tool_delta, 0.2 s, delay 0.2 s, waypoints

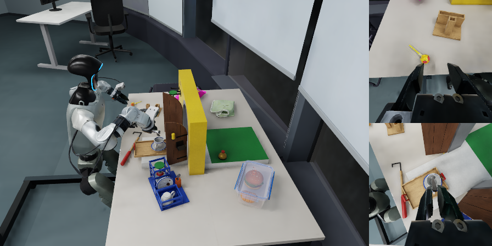R -142 742 1015, 22 78 59, 92 3 -38, 8. L -370 862 1492, 77 63 1, 4 -3 -100, 46. Camera 909, 0 57 82, 100 0 0

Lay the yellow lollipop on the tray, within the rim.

R500500500500500500492 L494477488508497500499
